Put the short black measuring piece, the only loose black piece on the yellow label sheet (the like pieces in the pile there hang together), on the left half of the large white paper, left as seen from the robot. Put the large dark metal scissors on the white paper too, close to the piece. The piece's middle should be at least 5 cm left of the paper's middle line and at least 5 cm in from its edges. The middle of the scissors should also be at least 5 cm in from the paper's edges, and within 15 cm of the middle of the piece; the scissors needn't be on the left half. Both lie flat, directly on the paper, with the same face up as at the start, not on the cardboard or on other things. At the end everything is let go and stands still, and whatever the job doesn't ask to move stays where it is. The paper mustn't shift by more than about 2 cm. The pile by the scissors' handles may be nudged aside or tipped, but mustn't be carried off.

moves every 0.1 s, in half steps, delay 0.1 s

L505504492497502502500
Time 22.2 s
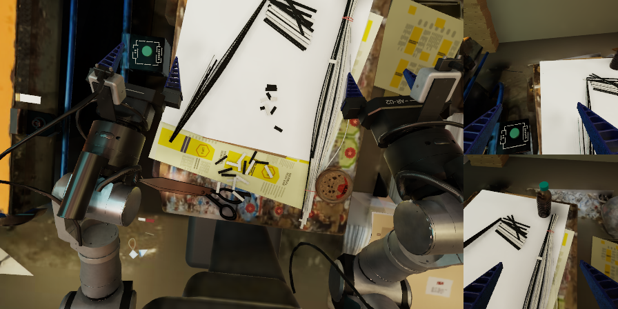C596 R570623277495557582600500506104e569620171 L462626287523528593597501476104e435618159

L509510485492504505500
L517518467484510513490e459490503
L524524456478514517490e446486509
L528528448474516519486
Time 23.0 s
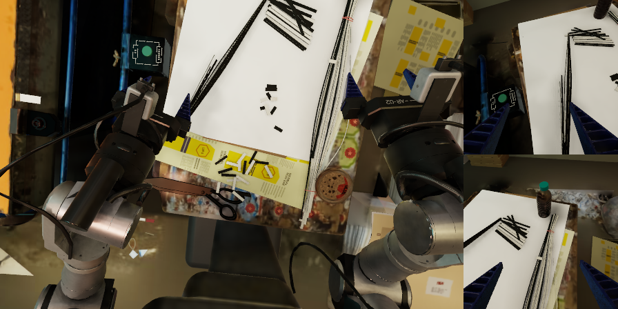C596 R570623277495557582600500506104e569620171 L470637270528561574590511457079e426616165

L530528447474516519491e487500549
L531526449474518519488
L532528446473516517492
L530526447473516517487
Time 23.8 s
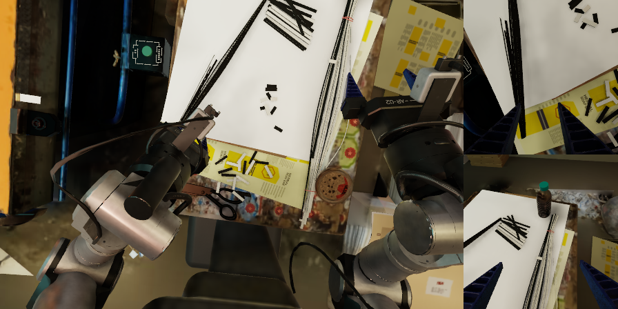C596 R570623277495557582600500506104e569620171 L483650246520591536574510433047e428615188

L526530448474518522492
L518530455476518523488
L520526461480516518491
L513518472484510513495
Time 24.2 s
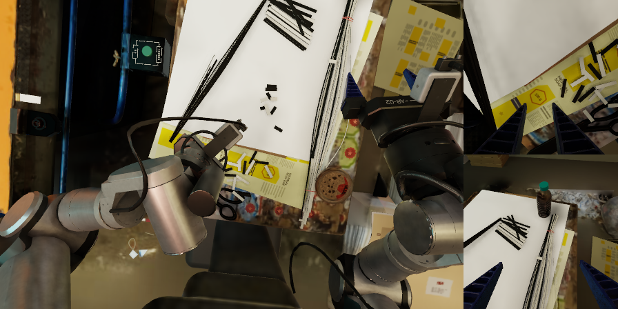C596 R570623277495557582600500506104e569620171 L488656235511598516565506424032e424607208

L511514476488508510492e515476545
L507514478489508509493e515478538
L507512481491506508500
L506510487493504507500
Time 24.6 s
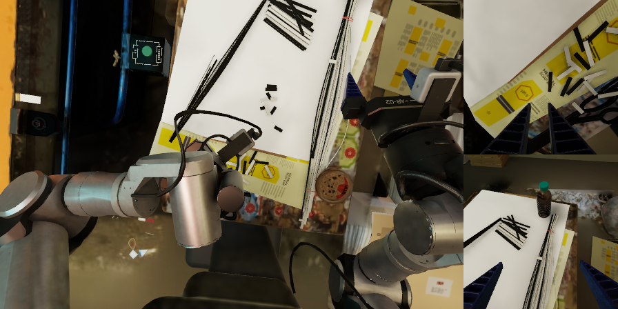C596 R570623277495557582600500506104e569620171 L490659230505600508560503420025e427602217

L508508487492504505500e511480528
L503506491493504504500e503472534
L501506497498502504500
L503506491496502505500
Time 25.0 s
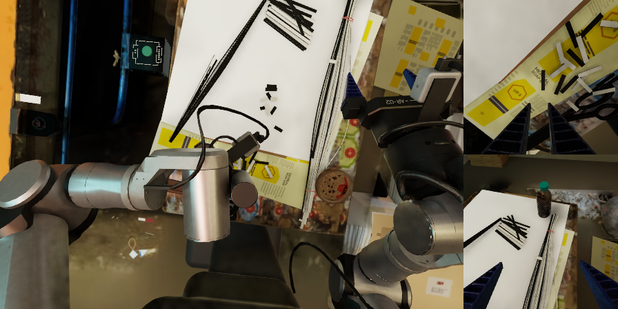C596 R570623277495557582600500506104e569620171 L491660228502600503558501419025e430599221

L508506487493504504500e512478526
L505504492e505468533
L498502504
hold
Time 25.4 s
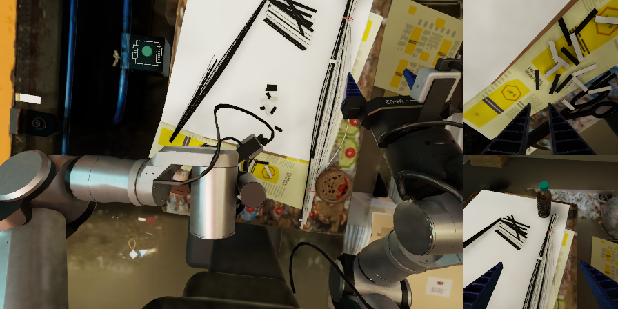C596 R570623277495557582600500506104e569620171 L492661226500600500557500418025e431596224

hold
hold
L501512502
L504524502
L504534502500500500495e503488512
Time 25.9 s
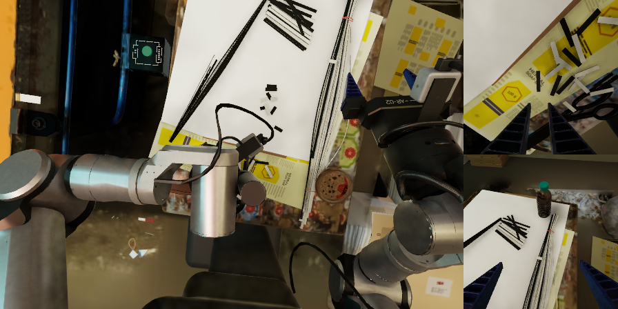C596 R570623277495557582600500506104e569620171 L492663227500600500557500418025e431596225

L504534502500500500495e504482517
L498528508
L502522506
L502518503
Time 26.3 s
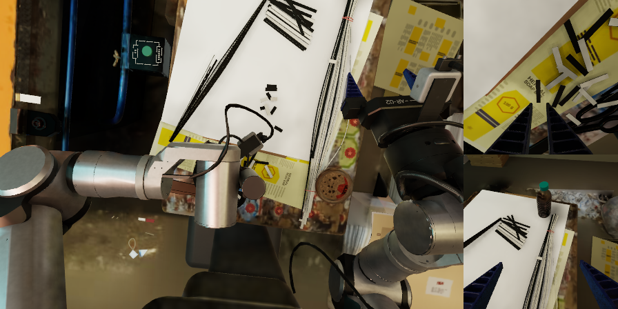C596 R570623277495557582600500506104e569620171 L493669228500600500557500418021e431594227

L502516499e504490509
L502516499e505488511
L498514504
L497510502
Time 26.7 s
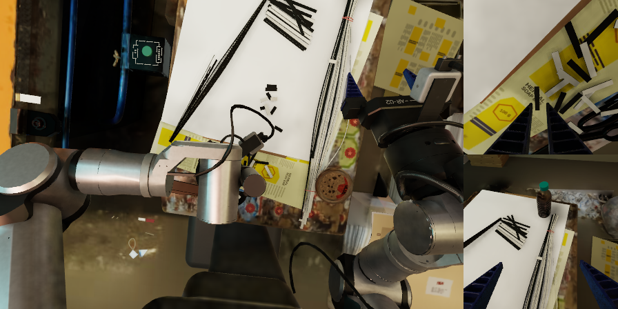C596 R570623277495557582600500506104e569620171 L493673228500600500557500418021e432593227

L498508501500500500495
L500510500500500500495
L500506500500500500492
L500504500500500500492e503494505
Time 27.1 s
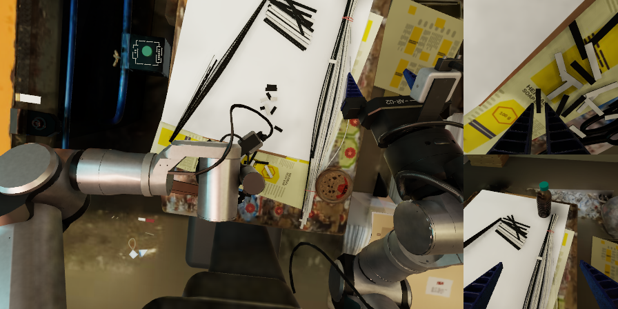C596 R570623277495557582600500506104e569620171 L493673228500600500557500418015e432593227

L499504498500500500493e503494505
L497504499499500503495
L496504498499500503495
L494504499500500500495
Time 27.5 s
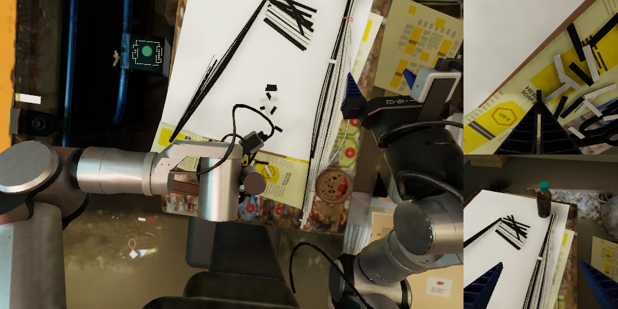C596 R570623277495557582600500506104e569620171 L494673228500600500557500418005e432593228

L494504499500500500495
L494504499501500502495
L494504499499500503495
L494504499499500503506
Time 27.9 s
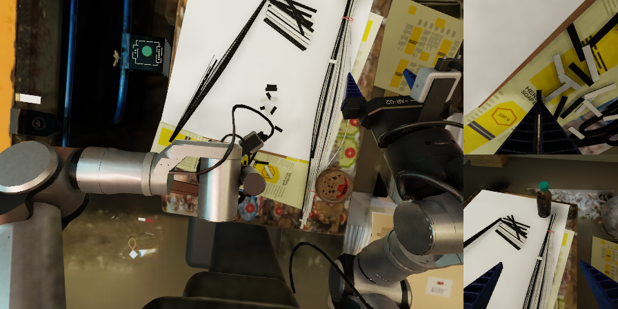C596 R570623277495557582600500506104e569620171 L494673228501600500557500418005e432593228

L494504499
L494504499
L494504499
L494504499
L494504499
L494504499
L494504499
L494504499
L494504499
L494504499
L494504499
L494504499
L496496501
L496488501
L497474517500502500500
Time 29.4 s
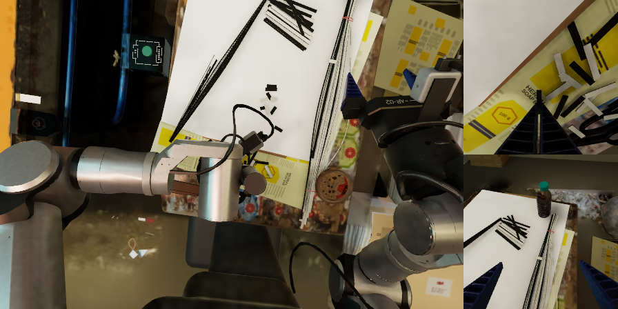C596 R570623277495557582600500506104e569620171 L493673228499600500557500418005e432592229

L497464533
L497470554502512499500
L497482564502522499500
L494494568503528501500
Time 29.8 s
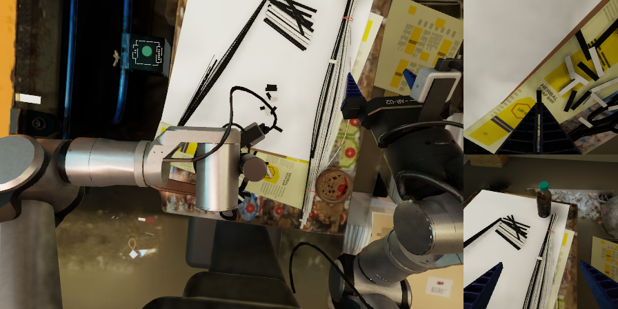C596 R570623277495557582600500506104e569620171 L493667237500600500549500413005e432588232

L495500565501532502500
L494502564500534500500
L494502564500532500500
L494502538501518502500
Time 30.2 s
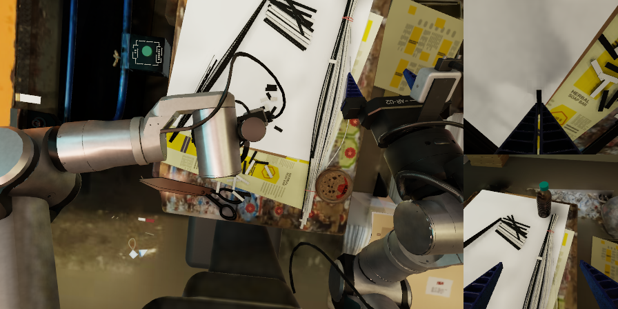C596 R570623277495557582600500506104e569620171 L492667250500600500525500403005e433583234

L497504533501514502500
L500506533500520500500
L498504537500518500500
L498502518500510500500
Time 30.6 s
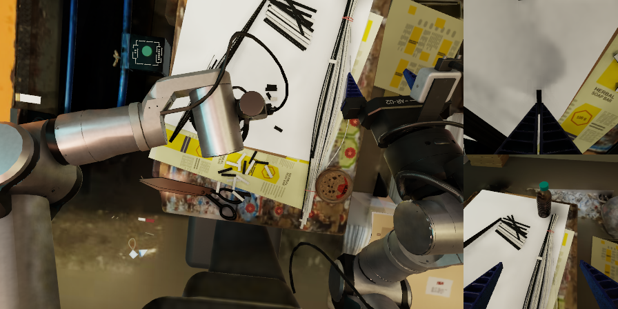C596 R570623277495557582600500506104e569620171 L491668257500600500513500401005e435582236

L500506514500504500500
L500510514500504500500
L500510514500504500500
L499510513
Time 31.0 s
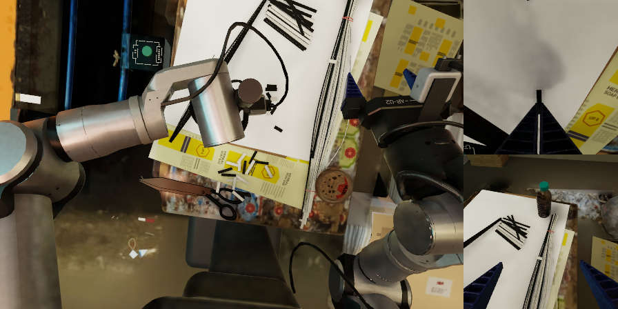C596 R570623277495557582600500506104e569620171 L491670260500600500510500401005e436582236

L500508512500504500500
L501510509
L501510509
L499508506
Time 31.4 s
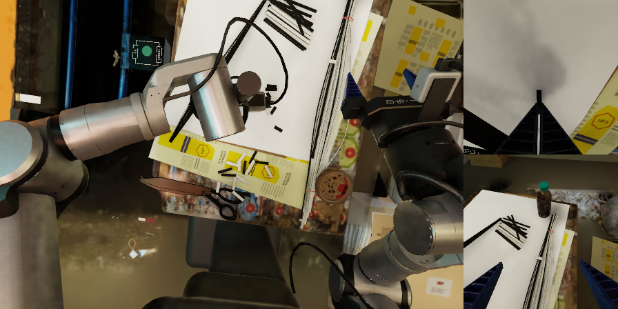C596 R570623277495557582600500506104e569620171 L491672262500600500508500400006e437582236

L499504503
hold
hold
hold
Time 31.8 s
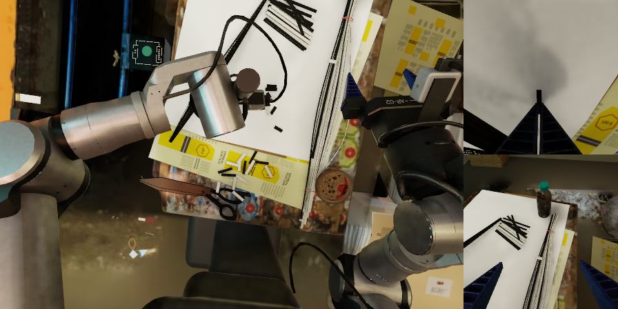C596 R570623277495557582600500506104e569620171 L491672262500600500509500400006e438582236

hold
L502502499500500500514
L501502497500500500514
L499500498500500500510
hold
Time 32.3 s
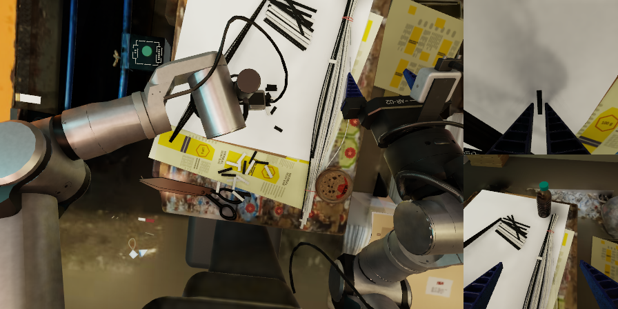C596 R570623277495557582600500506104e569620171 L491672262500600501508501400018e438582236

hold
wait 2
L499490496
L497478492
L494460473501502497500
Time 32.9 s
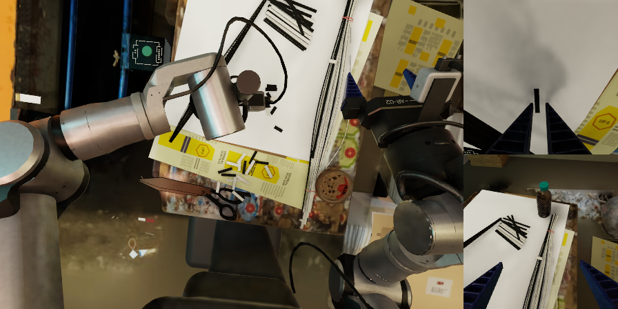C596 R570623277495557582600500506104e569620171 L490670261500600500509500400019e435581236

L489448454
L488464438499508491506
L490480433500512486506
L485490433500510486500
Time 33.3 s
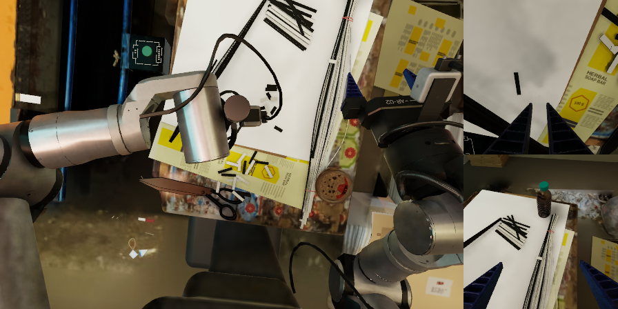C596 R570623277495557582600500506104e569620171 L487663250505600500505500400024e426579233

L488494434499510484507
L486498431498512482507
L485500429499512479500
L490498456500508488500e459508467
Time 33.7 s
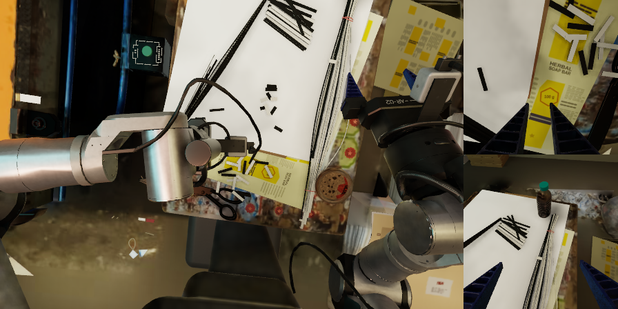C596 R570623277495557582600500506104e569620171 L484663236518598498497499400031e413578226

L490498456498508489507e463508465
L492498443501512483507
L482502428500512481500
L491500453498508489500
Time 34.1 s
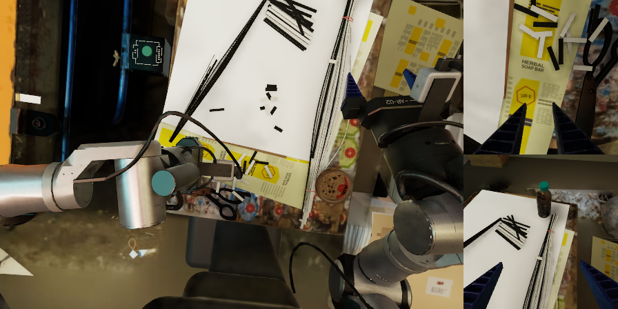C596 R570623277495557582600500506104e569620171 L482663225528596496490499401037e403578218

L491500461499506491506
L492498458501508487506
L488500453498508489500
L493500464499506491500
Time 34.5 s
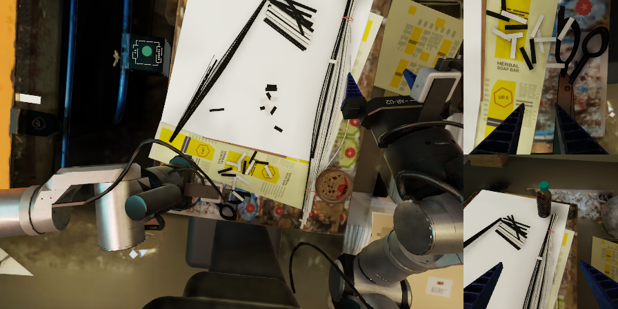C596 R570623277495557582600500506104e569620171 L480663216535594494485499401043e397575211

L494500473500506493500
L494500480499504496500
L496500486499502496500
L496500486499504496500
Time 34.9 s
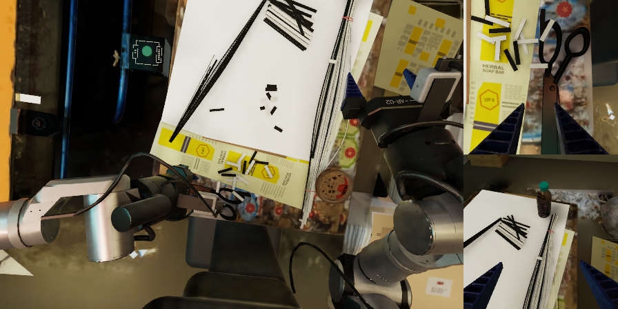C596 R570623277495557582600500506104e569620171 L479663212539592492483499402043e394573208

L496500486
L498500487501502497500
L498500487501502494500
L497500488
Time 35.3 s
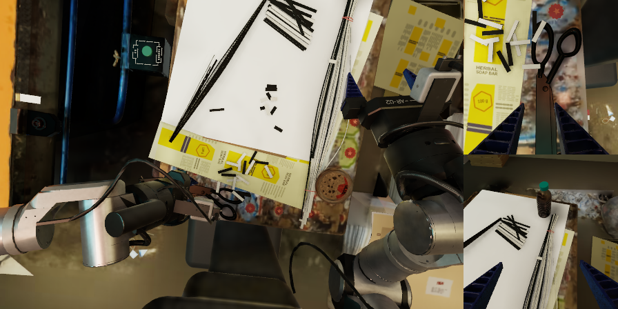C596 R570623277495557582600500506104e569620171 L478663209541591492481500402043e392572206

L497500492
hold
hold
hold
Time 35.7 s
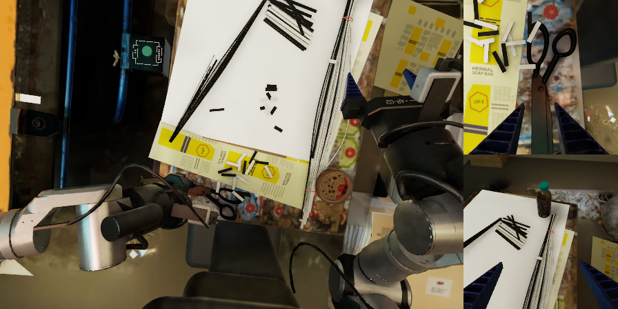C596 R570623277495557582600500506104e569620171 L478663208541591492481500402043e391572205

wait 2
L498514501
L498526501
L499532498
L499528498
L499524498500498500500
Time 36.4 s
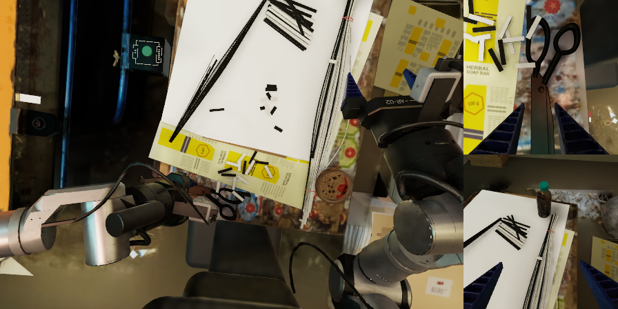C596 R570623277495557582600500506104e569620171 L478668208542591492481500402043e392574204

L498518501
L500516500
L500514500
L500516500
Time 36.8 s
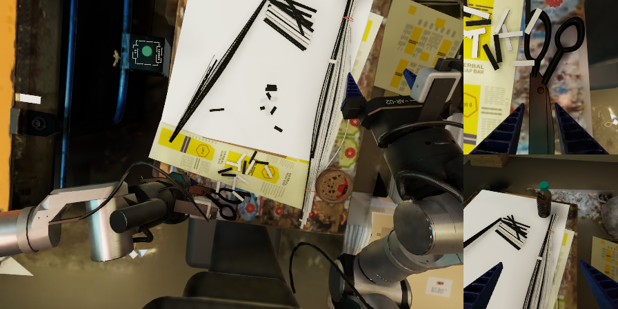C596 R570623277495557582600500506104e569620171 L477671208542591492482500402043e392576203

L500516500
L500512500
L500504500500500500460
L501502502500500500460
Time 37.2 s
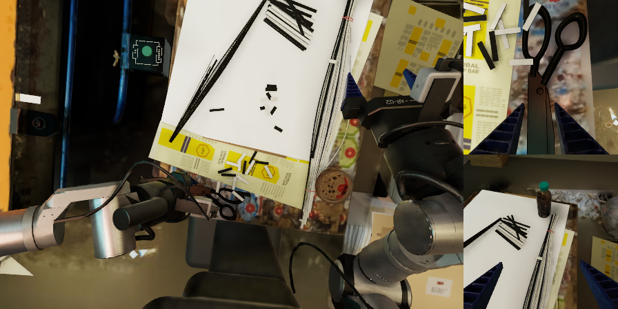C596 R570623277495557582600500506104e569620171 L477673207542591492482500402030e393577203

L500502500500500500470
L500502500500500500470
L501500502500500500470
L501500502
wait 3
L497500499
L493498500
L477494501
L464492500
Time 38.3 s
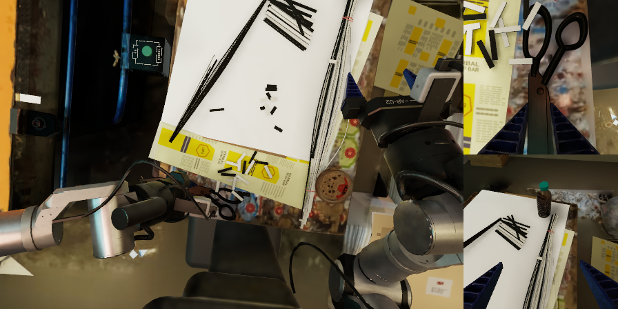C596 R570623277495557582600500506104e569620171 L475673208541591493482500402030e392575202

L455492496
L455492493
L466494496
L477476501
